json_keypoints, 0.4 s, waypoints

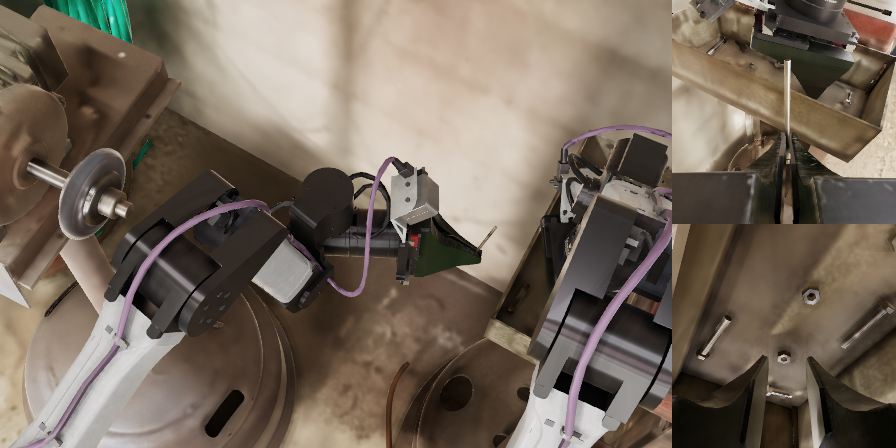R 353 -340 942, 19 1 -98, 14 -99 1, 30. L 381 -213 985, 6 -100 1, -99 -6 11, 3. Camera -60 -99 1907, 45 5 -89, 11 -99 0
{"right": {"points": [331.2, -341.5, 1060.1, 350.0, -315.1, 941.9, 356.9, -365.0, 942.5]}, "left": {"points": [373.3, -93.3, 984.1, 369.2, -213.8, 986.1, 391.9, -212.4, 983.6]}}

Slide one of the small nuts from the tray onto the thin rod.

{"right": {"points": [329.1, -341.2, 1052.2, 345.0, -313.7, 933.8, 351.8, -363.1, 933.8]}, "left": {"points": [373.3, -93.3, 983.9, 370.6, -213.6, 985.6, 390.4, -212.4, 983.3]}}
